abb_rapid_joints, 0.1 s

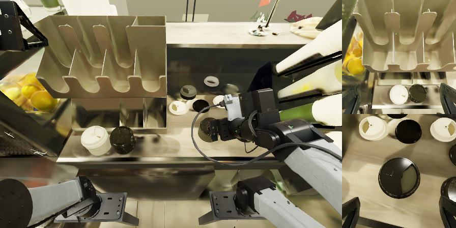R joints 14 41 34 -41 0 0, 226 -196 137, 65 15 -74, 23 -97 0, 98. L joints 28 69 121 -93 21 17, 207 289 439, 79 0 -61, 1 -100 0, 98. Camera -74 -3 548, 66 -2 -75, -1 -100 1
T_ROB_R: MoveAbsJ [13.6,41.0,34.2,-41.4,0.3,0.5], vmax, fine, tool0;
T_ROB_R: g_MoveTo 97.8;
T_ROB_L: MoveAbsJ [27.8,68.8,120.7,-92.8,21.5,17.4], vmax, fine, tool0;
T_ROB_L: g_MoveTo 98.2;

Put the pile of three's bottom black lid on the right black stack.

Stop;
